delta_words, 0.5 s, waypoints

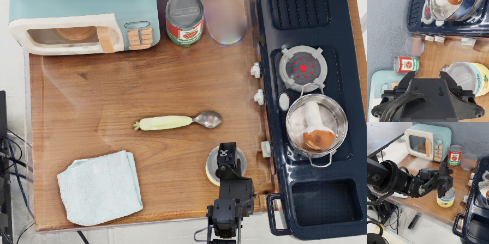R 72 873 127, 13 50 86, 23 82 -52, 36. Camera 992, 0 98 20, 100 0 0

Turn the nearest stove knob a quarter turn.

done
